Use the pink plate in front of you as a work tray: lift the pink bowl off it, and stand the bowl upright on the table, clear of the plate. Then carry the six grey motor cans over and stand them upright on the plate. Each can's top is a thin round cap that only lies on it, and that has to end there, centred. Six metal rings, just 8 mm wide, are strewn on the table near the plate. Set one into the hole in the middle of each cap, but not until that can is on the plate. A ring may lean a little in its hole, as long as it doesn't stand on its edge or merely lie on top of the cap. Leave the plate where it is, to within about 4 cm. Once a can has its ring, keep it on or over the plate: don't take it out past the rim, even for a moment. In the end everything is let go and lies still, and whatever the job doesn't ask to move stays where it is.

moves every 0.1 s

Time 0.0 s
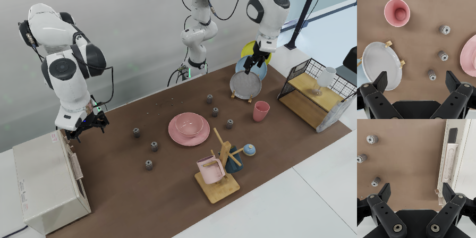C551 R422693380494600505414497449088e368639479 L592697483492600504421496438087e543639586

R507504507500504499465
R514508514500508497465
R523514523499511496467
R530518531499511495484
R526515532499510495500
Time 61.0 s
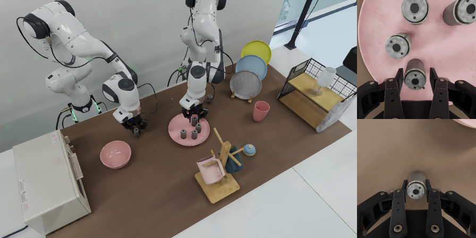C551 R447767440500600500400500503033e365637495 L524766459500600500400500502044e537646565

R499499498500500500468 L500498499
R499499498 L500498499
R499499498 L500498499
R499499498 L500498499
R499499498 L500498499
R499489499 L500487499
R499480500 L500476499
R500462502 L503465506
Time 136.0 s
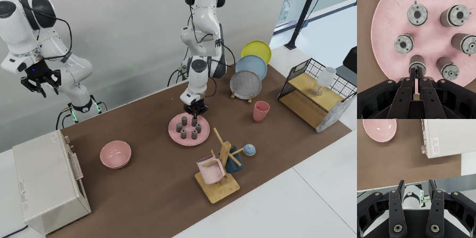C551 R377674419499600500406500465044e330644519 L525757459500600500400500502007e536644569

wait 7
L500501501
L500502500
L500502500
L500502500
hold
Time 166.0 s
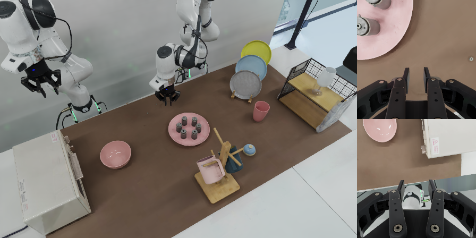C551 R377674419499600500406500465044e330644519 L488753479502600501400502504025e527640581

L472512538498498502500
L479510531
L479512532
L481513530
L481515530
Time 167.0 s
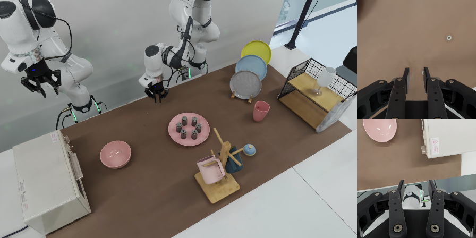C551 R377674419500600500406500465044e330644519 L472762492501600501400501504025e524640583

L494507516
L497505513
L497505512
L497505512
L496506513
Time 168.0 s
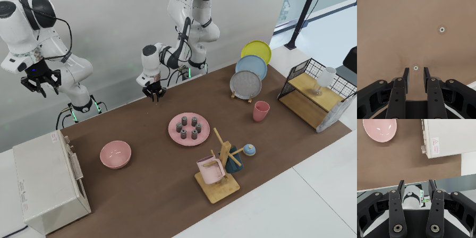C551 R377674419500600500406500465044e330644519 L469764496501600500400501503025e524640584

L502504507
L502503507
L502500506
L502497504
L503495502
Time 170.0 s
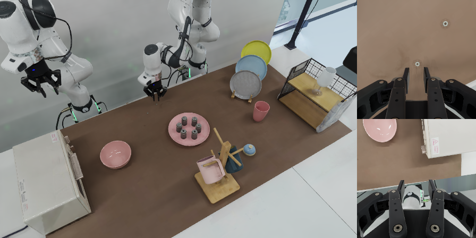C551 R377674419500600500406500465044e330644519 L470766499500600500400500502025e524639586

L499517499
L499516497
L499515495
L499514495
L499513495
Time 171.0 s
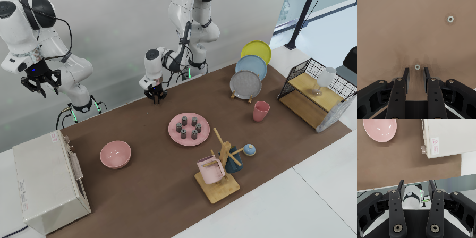C551 R377674419500600500406500465044e330644519 L469772500499600501400499503025e524640582

L498507493
L498506493
L498505493
L498505493
L499504493
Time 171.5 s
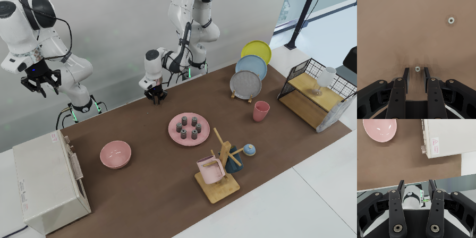C551 R377674419500600500406500465044e330644519 L470773499500600500400500503025e524641581

L498504495
L498503496
L498501497
L498500498
hold
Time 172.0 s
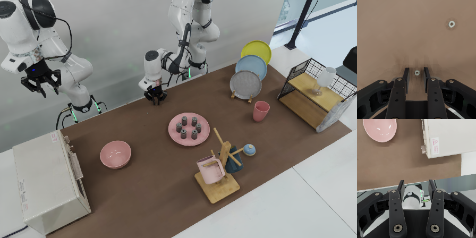C551 R377674419500600500406500465044e330644519 L469774498500600499400500502025e524641579

hold
L499500499501500500475
L499500499501500500475
L500500500501500500477
L501499501501500500492
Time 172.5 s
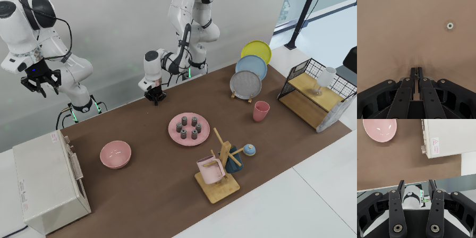C551 R377674419500600500406500465044e330644519 L469774497500600499400500502007e524641579

L502497501501500500493
L502497501501500500493
L502497501
L502497501
L502497502
L502497502
L503488501
L503479499
L508466491
L514457484
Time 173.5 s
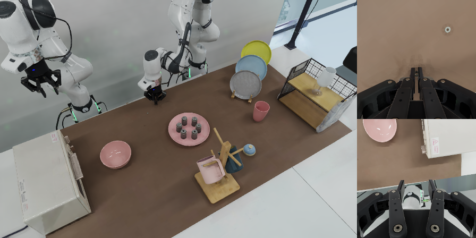C551 R377674419500600500406500465044e330644519 L469769495500600501400500502007e524641579

L524451473
L530449465
L531457464
L528466465
L523475469
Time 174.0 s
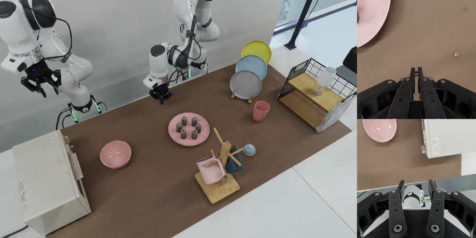C551 R377674419500600500406500465044e330644519 L480754482500600500400500501007e526640581

L522483469
L521490466
L521495464
L523500460
L524503458
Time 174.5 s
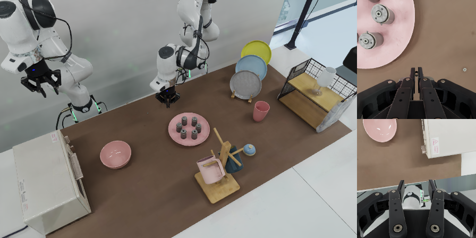C551 R377674419500600500406500465044e330644519 L490749470499600500400499501007e529642576

L523504458
L523504458
L524504457
L523503458
L523503459
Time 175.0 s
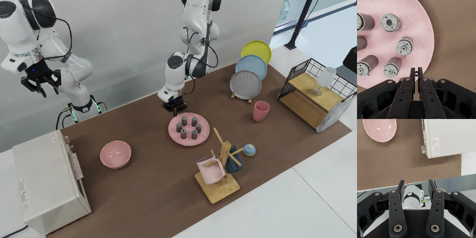C551 R377674419500600500406500465044e330644519 L499751455499600500400499500007e532646565

L521504461
L518504465
L512503474500503499493
L510502478500503498493
L509501481499502498493
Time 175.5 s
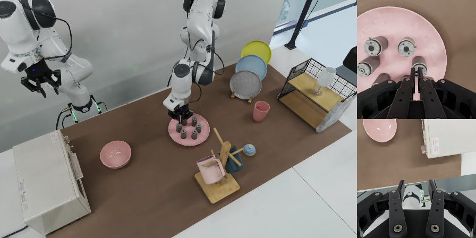C551 R377674419500600500406500465044e330644519 L506752445499600501400499501007e534651557

L508500483
L508500485
L507500487
L505500490
L505500490500503499493
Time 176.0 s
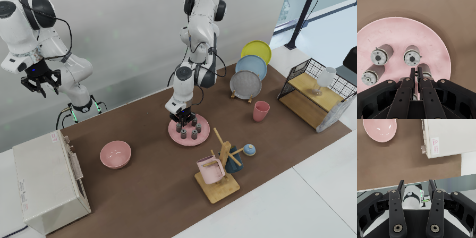C551 R377674419500600500406500465044e330644519 L508753441499600500400499500007e535653554

L506500490500503499493
L507500489
L506500489
L505500492
L503499494
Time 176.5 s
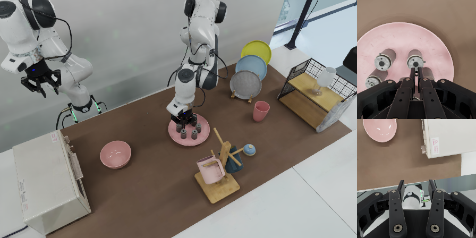C551 R377674419500600500406500465044e330644519 L509753439498600501400498501007e536654552

L502499496
L502498496
L502498497
L501498497
L500499498
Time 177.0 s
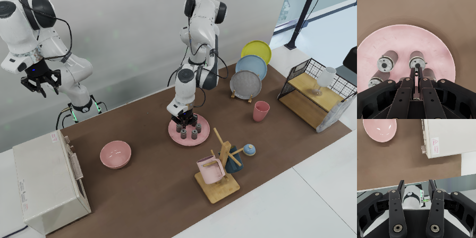C551 R377674419500600500406500465044e330644519 L510753438500600500400500502007e536654551

hold
hold
L498501500
L498500500
hold
hold
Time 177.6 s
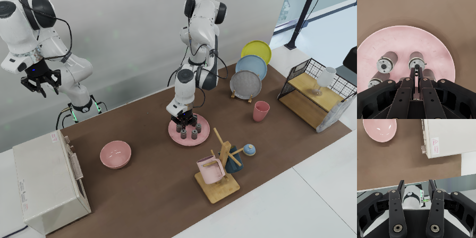C551 R377674419500600500406500465044e330644519 L510753438500600500400500503007e536655551

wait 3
L500504501
L500507501
L500510501
L500511501
L500511500
L499510499
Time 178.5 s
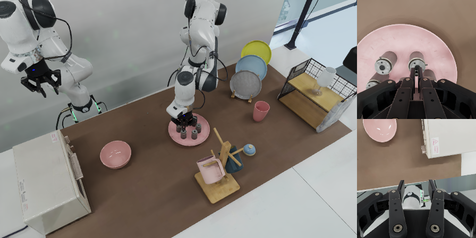C551 R377674419500600500406500465044e330644519 L510756438500600502400500503007e536655550

L499508499
L499506499
L499504499
L500503499
L500502499
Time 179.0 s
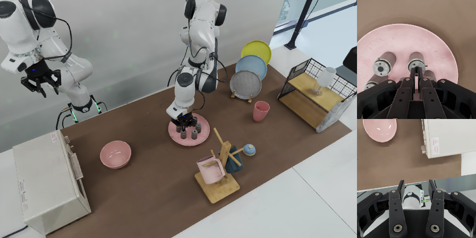C551 R377674419500600500406500465044e330644519 L510757438500600502400500504007e536656549

L500502499
L500502500
L501502501
L501501502
L502499502
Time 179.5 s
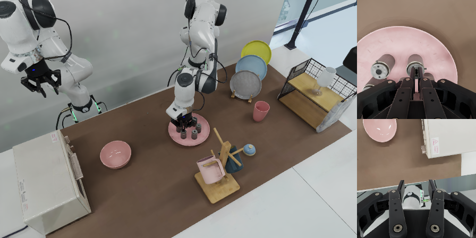C551 R377674419500600500406500465044e330644519 L509758438499600500400499503007e536656549

L502498502
L502497502
L501497502
L501497502
L501497502
L501498502500500499514
L500499502500500499506
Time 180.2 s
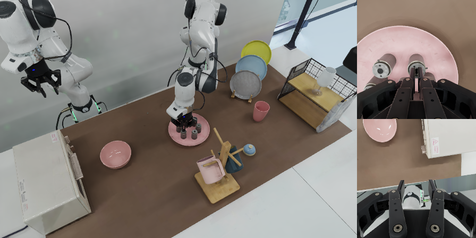C551 R377674419500600500406500465044e330644519 L510757438500600500400500503012e536656550

L500500501500500500506
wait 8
L499497500
L499494500
L499493499
L499492499
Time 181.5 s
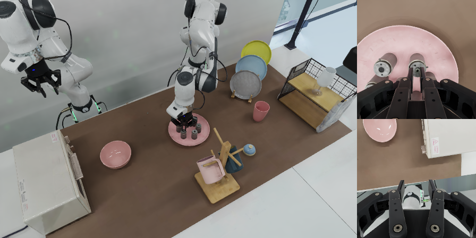C551 R377674419500600500406500465044e330644519 L510757438500600500400500503013e536655550

L499494499
L499496500
L499499500501500500486
L499500500501500500486
L499502500501500500488
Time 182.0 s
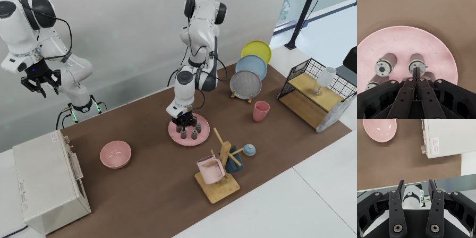C551 R377674419500600500406500465044e330644519 L510756438500600499400500503000e536655551

L499504500
L499506500
L500508500
L500507499
L499506498
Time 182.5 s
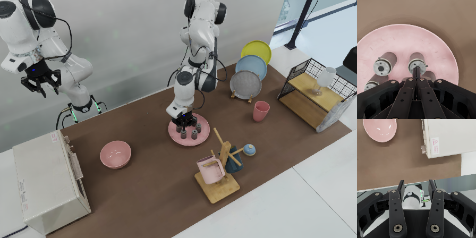C551 R377674419500600500406500465044e330644519 L510757439501600500400501503000e536655551

L499504497
L499504497
L499504497
L499504497
L499503497
L499503497
L499503497
L499502497
L499500497
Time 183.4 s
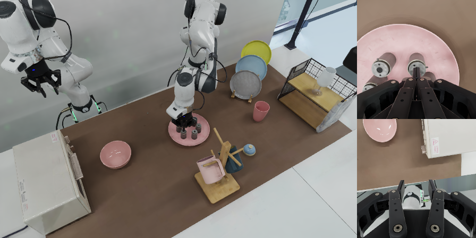C551 R377674419500600500406500465044e330644519 L510758439500600500400500503000e536655550

L500499497
L500499497
L500499498
hold
hold
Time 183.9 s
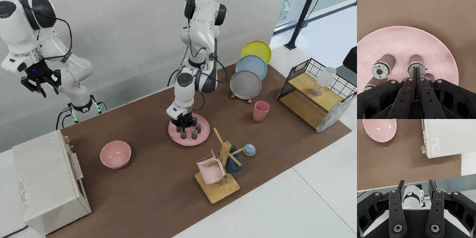C551 R377674419500600500406500465044e330644519 L510758438500600500400500503000e536656550

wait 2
L501492501
L501484501
L490480511
L479478521
L468482532
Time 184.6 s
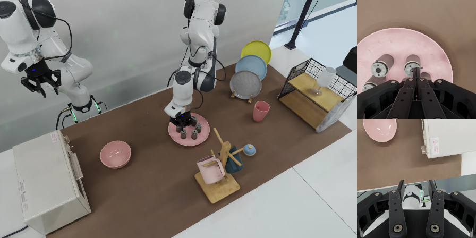C551 R377674419500600500406500465044e330644519 L507755437500600499400500503000e535655550

L463486540
L463491546
L476494539
L478495539
L476496539
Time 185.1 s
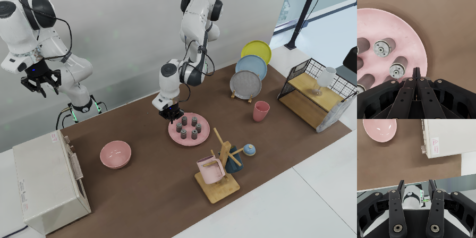C551 R377674419500600500406500465044e330644519 L494752447502600500400502503000e531651555

L470497542
L476497536
L474497537
L473497538
L469498541
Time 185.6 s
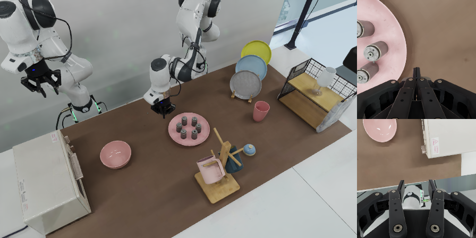C551 R377674419500600500406500465044e330644519 L482752456502600500400502503000e528649560

L477498535
L476502536500499502525
L475506537500499502525
L471510540500499502523
L478507533499499502511
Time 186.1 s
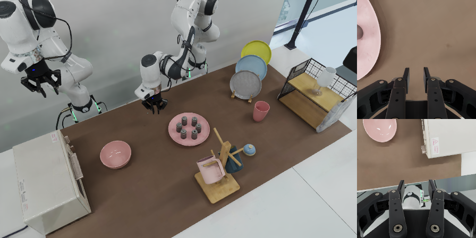C551 R377674419500600500406500465044e330644519 L471755465502600501400502504025e525647563

L479511533
L482512532
L483514532
L489510527
L491509524
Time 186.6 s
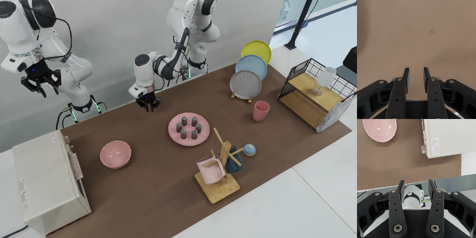C551 R377674419500600500406500465044e330644519 L462760473501600501400501503025e523647564

L494507520
L495507519
L495507518
L496506516
L499504513
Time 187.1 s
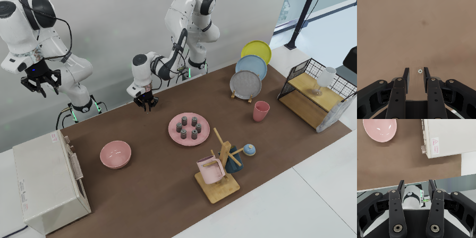C551 R377674419500600500406500465044e330644519 L459763476500600501400500503025e522647564

L500504512
L500505512
L498506513
L498506513
L499505511
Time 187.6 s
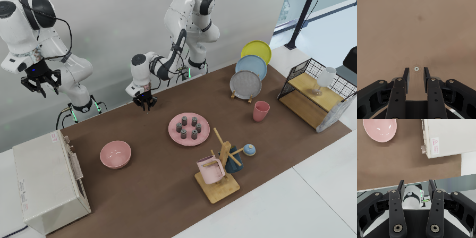C551 R377674419500600500406500465044e330644519 L457764478500600501400500503025e522647564

L501504509
L503503507
L503502507
L503502507
L504501507
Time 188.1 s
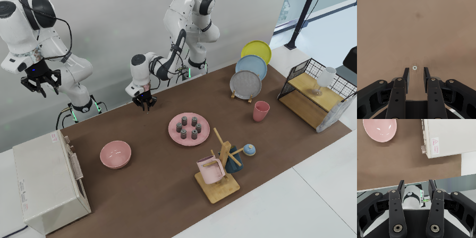C551 R377674419500600500406500465044e330644519 L456765479500600500400500503025e522647565

L504499505
L505497503
L505496501
L504496500
L502498500
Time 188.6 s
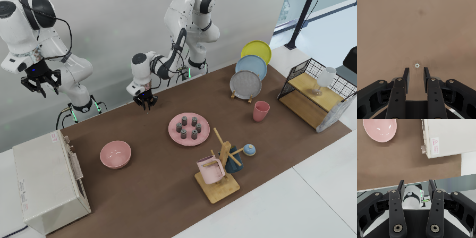C551 R377674419500600500406500465044e330644519 L458765480501600499400501502025e522646566

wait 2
L498501500
L498501500
L498501499
L498501499
L498501499
L498501499
L498501499
L499508500
L499514500
L500519501
L500518500
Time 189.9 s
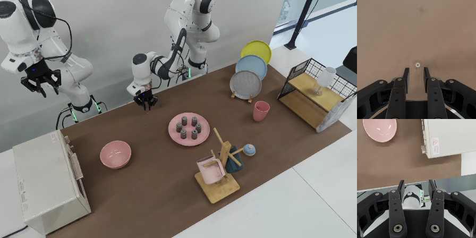C551 R377674419500600500406500465044e330644519 L458767481500600499400500503025e522646566

L500517499
L500515498
L500514497
L500513497
L500512497
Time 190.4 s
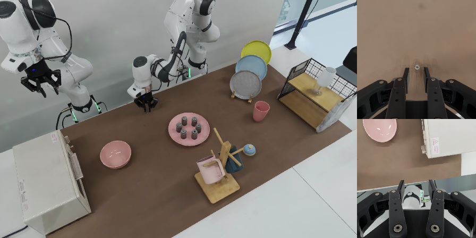C551 R377674419500600500406500465044e330644519 L457770481500600500400500503025e522647564

L501511497
L501510497
L500509496
L500509495
L500508495
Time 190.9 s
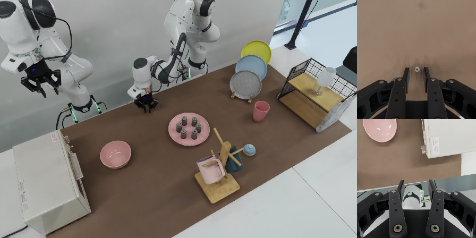C551 R377674419500600500406500465044e330644519 L457772481500600500400500503025e522648563

L500507496
L500505496
L499505496
L500504496
L500504496
L499504496
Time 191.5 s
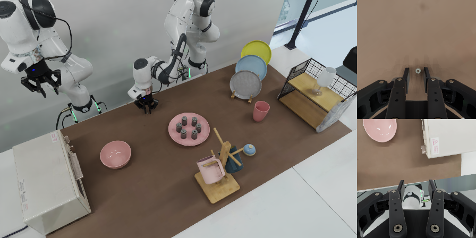C551 R377674419500600500406500465044e330644519 L458773481500600500400500503025e522648562

L498503497
L497502498
L497500498
hold
hold
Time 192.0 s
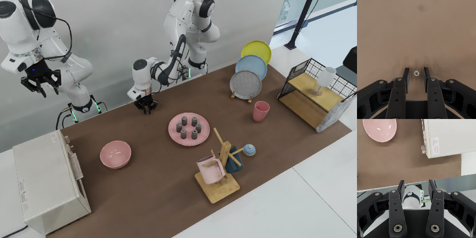C551 R377674419500600500406500465044e330644519 L457774480500600499400500503025e521649562

hold
hold
hold
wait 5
L501500501501500500475
L502500501501500500475
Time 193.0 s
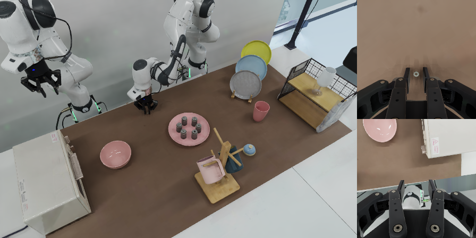C551 R377674419500600500406500465044e330644519 L457774480500600499400500503015e521649561

L501500501501500500477
L501500501501500500492
L500500501500500500493
L500500501500500500493
L500500501500500501493
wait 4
L502490500
L504480498
L513466492
L522453487
